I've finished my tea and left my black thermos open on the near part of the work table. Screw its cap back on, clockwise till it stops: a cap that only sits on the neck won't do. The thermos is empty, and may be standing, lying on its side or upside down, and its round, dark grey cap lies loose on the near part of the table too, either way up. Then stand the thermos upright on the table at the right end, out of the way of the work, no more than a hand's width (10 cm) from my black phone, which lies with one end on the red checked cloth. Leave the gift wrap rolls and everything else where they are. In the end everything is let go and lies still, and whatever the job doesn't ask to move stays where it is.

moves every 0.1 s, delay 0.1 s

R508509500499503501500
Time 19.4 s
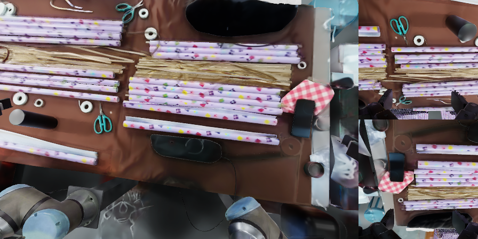C580 R594606256503588548400498510088 L375606282504588548401498512088

R530535499494512504500
R559572494489524509500
R578607484484536513500
R581629467481543514500
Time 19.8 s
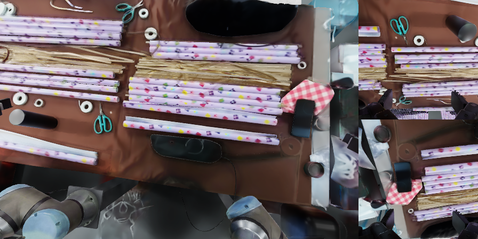C580 R607622255505592540404493528088 L375606282504588548401498512088

R550588473487529509500
R540589462486529508500
R531593452486532508500
R530618434481541510500
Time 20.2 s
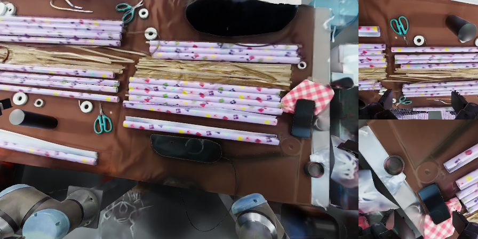C580 R627659244506598519426491566088 L375606282504588548401498512088

R513590442485533507500
R504556461490521505500
R500525482495510502500
R500506496
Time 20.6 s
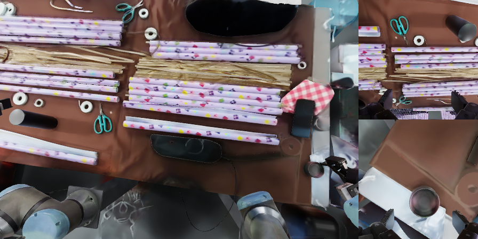C580 R632689225500600501456499590088 L375606282504588548401498512088

hold
hold
hold
R499506501
R498512502
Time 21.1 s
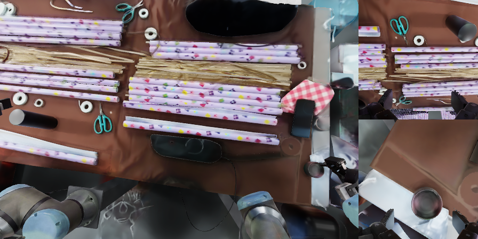C580 R632690225501600500457500590088 L375606282504588548401498512088

R497516503
R497516504
R496516504501500501500
R496516504
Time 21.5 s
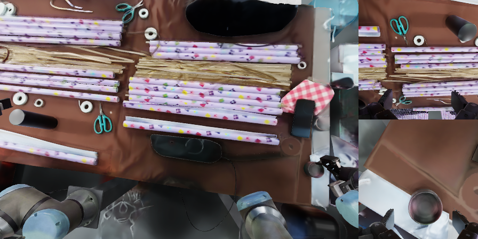C580 R631694226501600500457500590088 L375606282504588548401498512088

R497511502
R499512501
R500513500
R500517500
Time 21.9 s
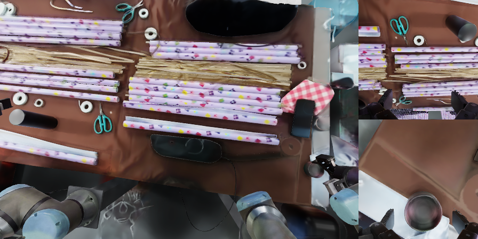C580 R630699226500600501457499590088 L375606282504588548401498512088

R500516500
R500513500
R500509500
R500506500
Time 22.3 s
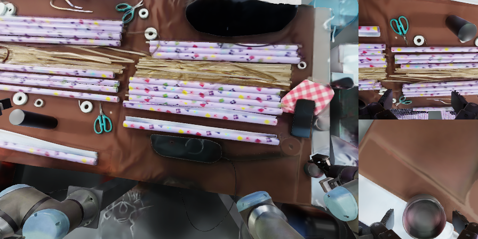C580 R631705226500600501457499590088 L375606282504588548401498512088

R500506500
R500506500
R500504500
R500502500
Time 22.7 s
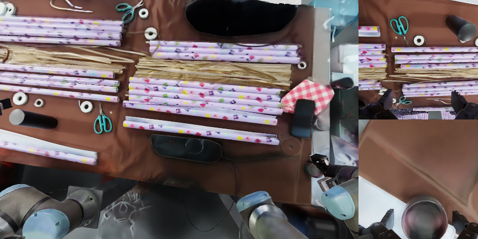C580 R631707226500600501457499590088 L375606282504588548401498512088

R500500500500500500460
R500500500500500500460
R500500500500500500460
R500500500500500500460
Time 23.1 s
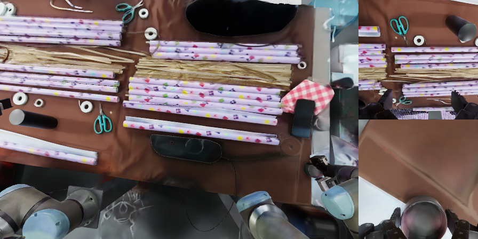C580 R631707226500600501457499590070 L375606282504588548401498512088

R500500500500500500460
R500500500500500500460
R500500500500500500460
hold
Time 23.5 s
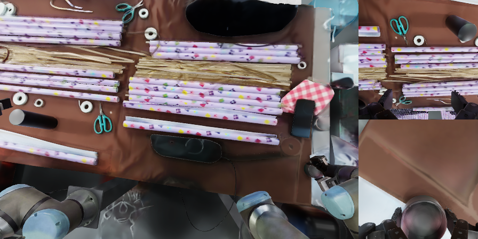C580 R631707226500600501457499590068 L375606282504588548401498512088

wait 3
R500481500
R500463500
R501447501
R501448500
R501466500
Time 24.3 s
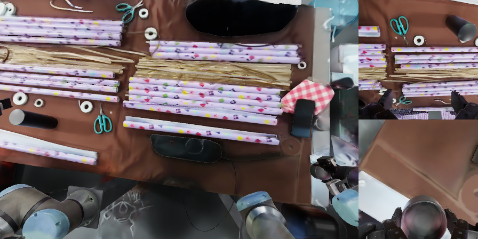C580 R630697226499600501457499590068 L375606282504588548401498512088

R500485500
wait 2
L506500501500500498500
L522500505499500493500
L546500509498500485500
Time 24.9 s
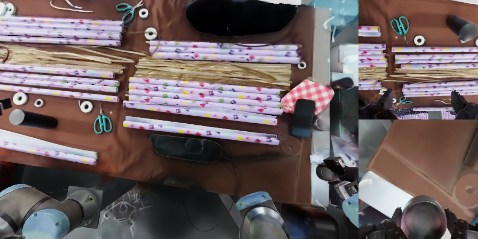C580 R630688226500600501457499590068 L376606282505588548401499512088

L569499511496501478500
L588495509494501472500
L602492504491502468500
L611487497487503466500
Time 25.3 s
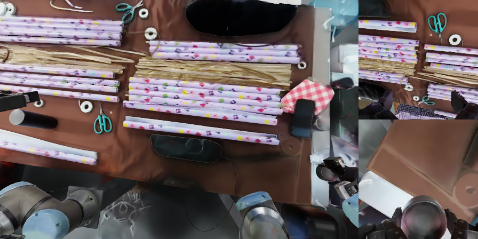C580 R630688226500600501457499590068 L401606285530585542405528512088

L613483487484505466500
L609480477480507468500
L601476469479509471500
L589476464478510475500
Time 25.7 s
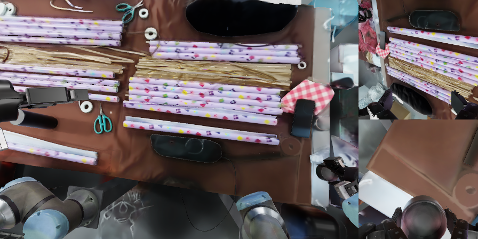C580 R630688226500600501457499590068 L441599279566572522425566507088

L574476462479510479500
L558480463481509483500
L541484470485508488500
L525490480490506493500
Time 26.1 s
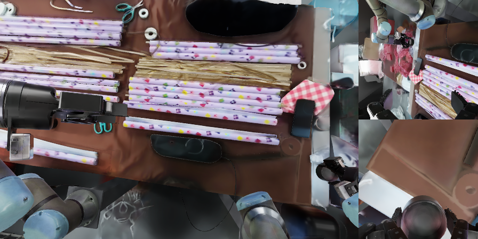C580 R630688226500600501457499590068 L465592267582557499443582496088

L510496492496503497500
L503498498
hold
hold
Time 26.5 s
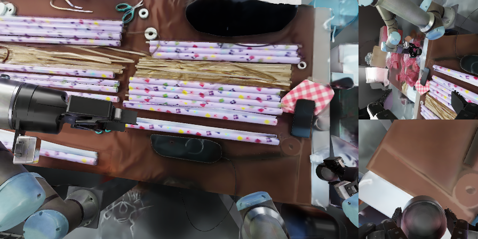C580 R630688226500600501457499590068 L471589263585551490448585492088

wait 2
R499500502500499500490
R495500509502496501490
R488500518505492502490
R480500529508488504490
R471500538510485506490
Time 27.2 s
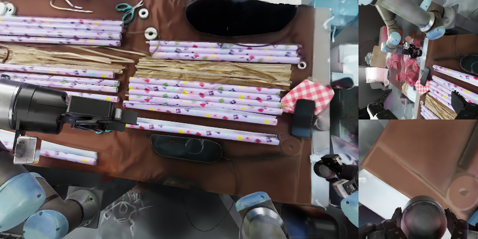C580 R629688229499600503453496588068 L471589262585551490448585492088

R462498545513481507490
R454496551515478508490
R445492555518475509490
R436489557520473510490
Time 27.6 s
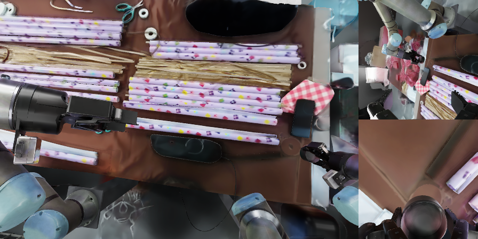C580 R616688244489598517436480574068 L471589262585551490448585492088

R428483557522471511490
R420478555524470511490
R413472552525469512490
R407467546527469512490
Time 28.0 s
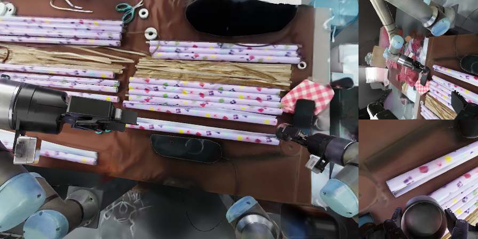C580 R587681267464586536419452533068 L471589262585551490448585492088

R403461540528469513490
R401455532530471514490
R401449524531472516490
R402444515532473516490
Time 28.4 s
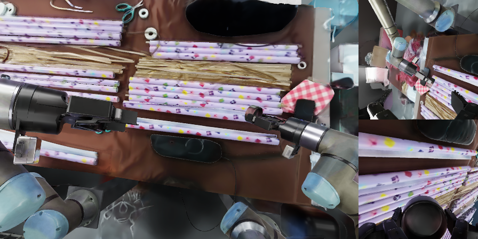C580 R557669280439566544423437488068 L471589262585551490448585492088

R406441506532475517490
R411438498532478517490
R418437491530481519490
R425436485529483519490
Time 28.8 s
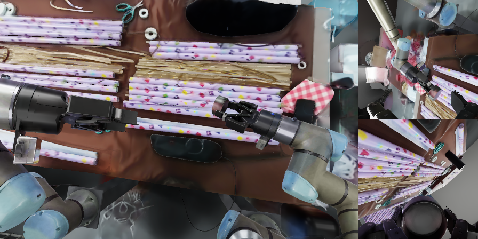C580 R518645284413528540452440437068 L471589262585551490448585492088

R434438481528485520490
R442439478527488520490
R451442476524490520490
R459445475521493520490
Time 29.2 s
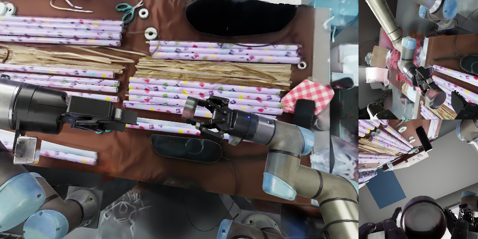C580 R495622277404493527478458412068 L471589262585551490448585492088

R467450476519495519490
R473455478517497518490
R479461480514498516490
R484467482511499515490
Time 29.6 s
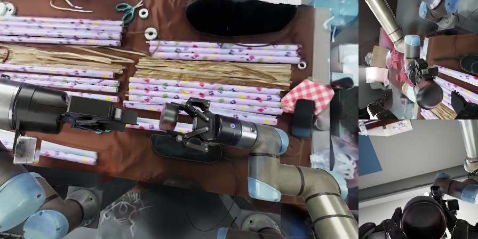C580 R483605268407466516492477403068 L471589262585551490448585492088

R488473485509499513490
R492479488507500510490
R495485492505500507490
R497491496503501504490
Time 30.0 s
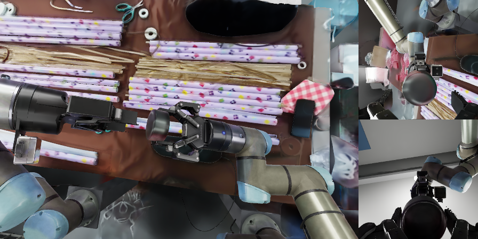C580 R479596263413452511496486401068 L471589262585551490448585492088

R499496498
hold
hold
hold
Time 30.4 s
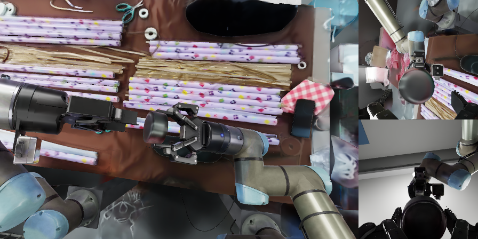C580 R478594261415449510495489401068 L471589262585551490448585492088

hold
L505502499
L509503498
L512505497
L511505498
L510505498
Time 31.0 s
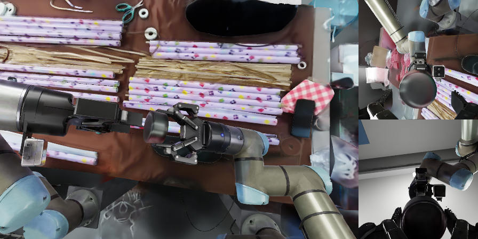C580 R478594261415449510495489401068 L473590262585551491448585493088

L510504498
L508503498
L507504499
L505504500
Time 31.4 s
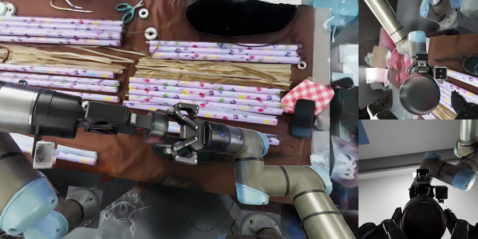C580 R478594261415449510495489401068 L477591261585551490448585493088

L506505500
L505504500
L505504500
L504504500
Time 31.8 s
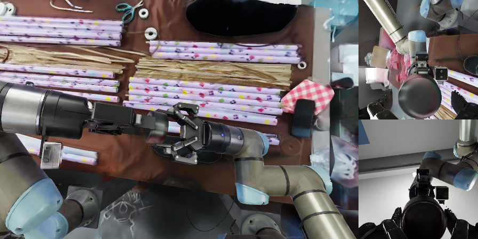C580 R478594261415449510495489401068 L479592261585551490448585493088

L505503500
L504503500
L504503500
L503502500
